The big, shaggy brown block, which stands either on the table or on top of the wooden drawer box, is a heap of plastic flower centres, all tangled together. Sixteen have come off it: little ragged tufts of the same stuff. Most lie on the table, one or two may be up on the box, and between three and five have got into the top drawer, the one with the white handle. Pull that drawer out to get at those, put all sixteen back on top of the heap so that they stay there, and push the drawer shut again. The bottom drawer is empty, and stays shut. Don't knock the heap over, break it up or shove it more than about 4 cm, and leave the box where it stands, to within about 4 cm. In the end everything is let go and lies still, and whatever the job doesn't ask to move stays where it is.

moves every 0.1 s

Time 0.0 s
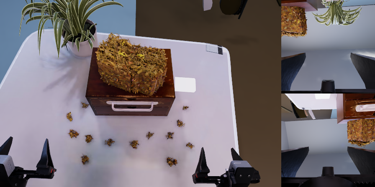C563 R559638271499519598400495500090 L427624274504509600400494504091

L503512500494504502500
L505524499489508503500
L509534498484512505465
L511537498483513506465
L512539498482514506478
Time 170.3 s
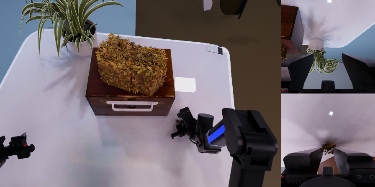C563 R552713315473575560408499460023 L412632278489572569401500485056

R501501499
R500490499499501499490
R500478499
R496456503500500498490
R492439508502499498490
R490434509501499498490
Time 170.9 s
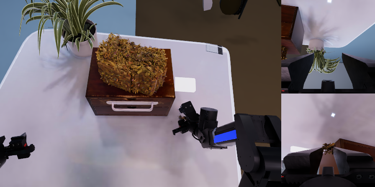C563 R551696316477577559408502462023 L412632278489572569401500485056

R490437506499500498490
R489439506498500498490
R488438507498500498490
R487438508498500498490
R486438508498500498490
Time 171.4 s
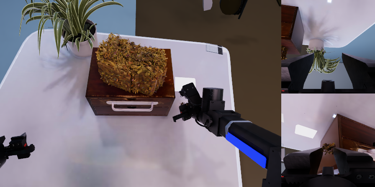C563 R547667320481580557408505462023 L412632278489572569401500485056

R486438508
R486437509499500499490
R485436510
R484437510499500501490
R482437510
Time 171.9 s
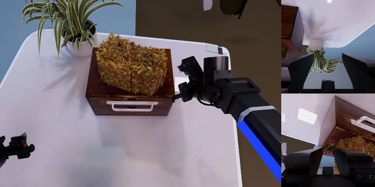C563 R541638326483582555407506463023 L412632278489572569401500485056

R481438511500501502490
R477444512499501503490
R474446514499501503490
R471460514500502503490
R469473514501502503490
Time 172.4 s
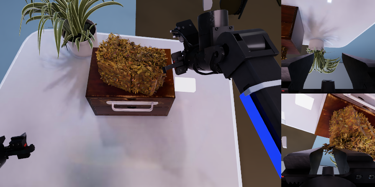C563 R530614334482581556407503465023 L412632278489572569401500485056

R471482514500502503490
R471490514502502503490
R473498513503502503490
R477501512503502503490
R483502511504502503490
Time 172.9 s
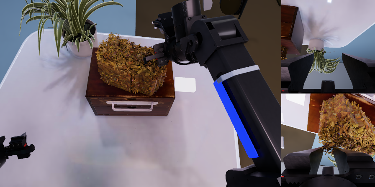C563 R519614339481580556406501467023 L412632278489572569401500485056

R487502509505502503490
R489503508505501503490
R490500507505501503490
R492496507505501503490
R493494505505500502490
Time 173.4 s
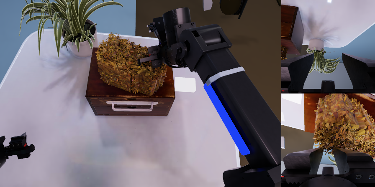C563 R516619341482579559405501469023 L412632278489572569401500485056

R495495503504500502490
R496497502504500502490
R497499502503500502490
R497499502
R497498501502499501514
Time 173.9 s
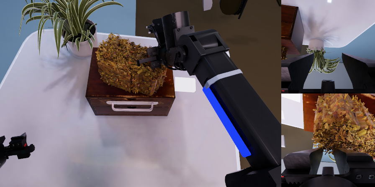C563 R515620342481577561405500470024 L412632278489572569401500485056

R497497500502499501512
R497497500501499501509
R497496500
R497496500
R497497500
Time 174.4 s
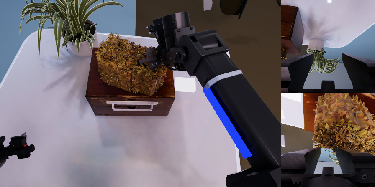C563 R515620342482577561405501470034 L412632278489572569401500485056

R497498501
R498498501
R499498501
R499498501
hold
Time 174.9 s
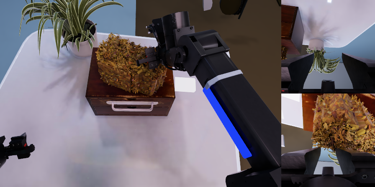C563 R515620342481577561405500470034 L412632278489572569401500485056

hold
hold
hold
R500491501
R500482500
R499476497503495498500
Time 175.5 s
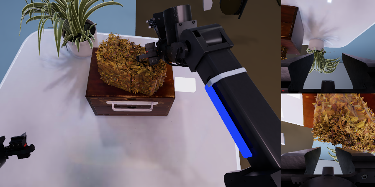C563 R515615343480575563405500469034 L412632278489572569401500485056

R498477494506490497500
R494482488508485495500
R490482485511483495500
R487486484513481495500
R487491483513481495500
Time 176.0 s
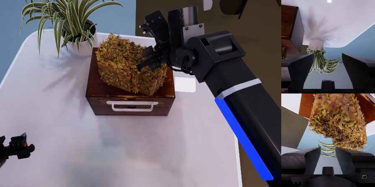C563 R510609337470569566415512448034 L412632278489572569401500485056

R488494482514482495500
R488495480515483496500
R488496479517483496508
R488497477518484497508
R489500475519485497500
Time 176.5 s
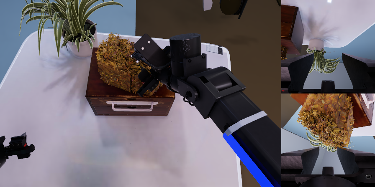C563 R505610326457557570433531433041 L412632278489572569401500485056

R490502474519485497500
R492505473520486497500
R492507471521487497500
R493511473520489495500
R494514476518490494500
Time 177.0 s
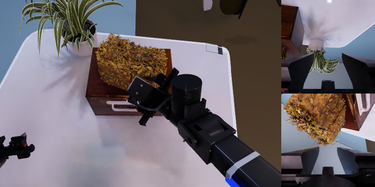C563 R500617312446542573451554432041 L412632278489572569401500485056

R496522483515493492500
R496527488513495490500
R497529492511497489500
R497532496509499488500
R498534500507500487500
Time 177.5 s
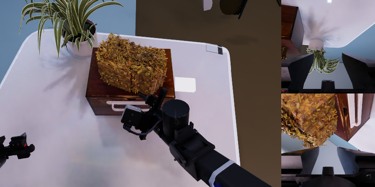C563 R498633307447541574468571438041 L412632278489572569401500485056

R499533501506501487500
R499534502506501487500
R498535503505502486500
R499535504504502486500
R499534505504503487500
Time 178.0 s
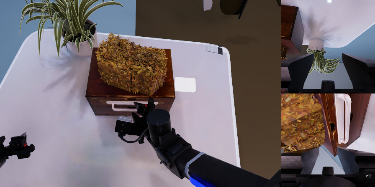C563 R496650308457548577484580442041 L412632278489572569401500485056

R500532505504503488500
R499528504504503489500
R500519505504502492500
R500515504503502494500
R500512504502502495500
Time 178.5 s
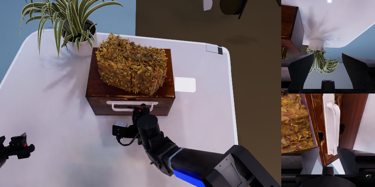C563 R495663309467551579495583444041 L412632278489572569401500485056

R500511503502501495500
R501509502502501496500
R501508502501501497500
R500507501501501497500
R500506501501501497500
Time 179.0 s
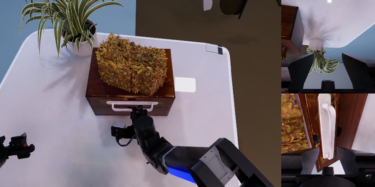C563 R495667310470552580500584445041 L412632278489572569401500485056

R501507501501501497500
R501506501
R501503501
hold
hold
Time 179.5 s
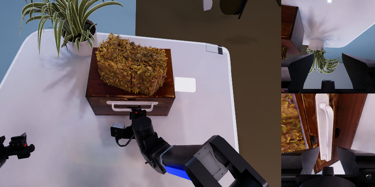C563 R495669311471552580501584446041 L412632278489572569401500485056

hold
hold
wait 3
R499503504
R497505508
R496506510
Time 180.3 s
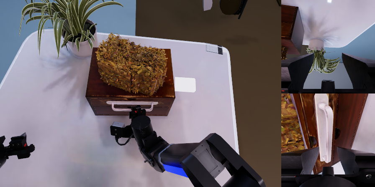C563 R494670312472552581501584446041 L412632278489572569401500485056

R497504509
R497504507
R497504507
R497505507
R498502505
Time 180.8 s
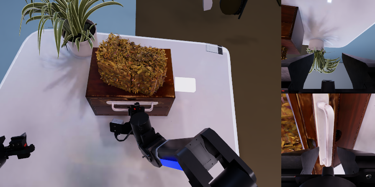C563 R493672316473552581501584446041 L412632278489572569401500485056

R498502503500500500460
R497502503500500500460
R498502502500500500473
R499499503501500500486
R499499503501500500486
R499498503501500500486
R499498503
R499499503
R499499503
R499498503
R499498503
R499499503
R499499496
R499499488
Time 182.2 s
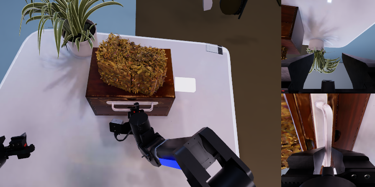C563 R493673315473552581501584446015 L412632278489572569401500485056

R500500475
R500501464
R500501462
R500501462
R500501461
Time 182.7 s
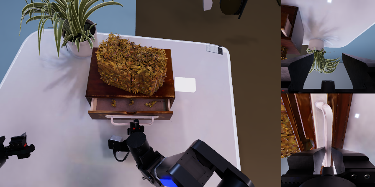C563 R493674299473552581501584446015 L412632278489572569401500485056

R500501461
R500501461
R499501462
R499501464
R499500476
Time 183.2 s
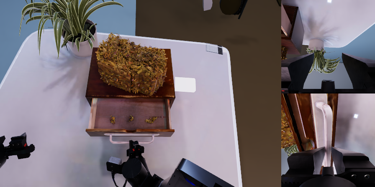C563 R493676282474552582501585447015 L412632278489572569401500485056

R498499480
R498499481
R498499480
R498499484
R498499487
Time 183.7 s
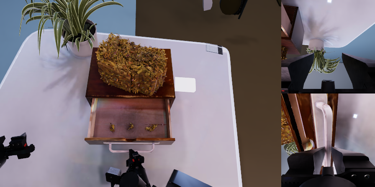C563 R493676275474552582501585447015 L412632278489572569401500485056

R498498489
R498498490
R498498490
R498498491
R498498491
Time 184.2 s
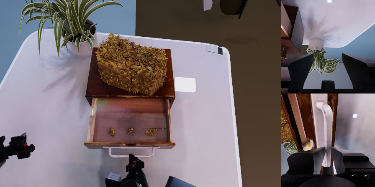C563 R493676271474552582501584447015 L412632278489572569401500485056

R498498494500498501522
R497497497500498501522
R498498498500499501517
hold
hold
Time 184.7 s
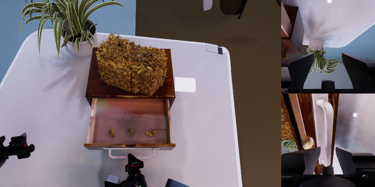C563 R492676270473552581502585447035 L412632278489572569401500485056

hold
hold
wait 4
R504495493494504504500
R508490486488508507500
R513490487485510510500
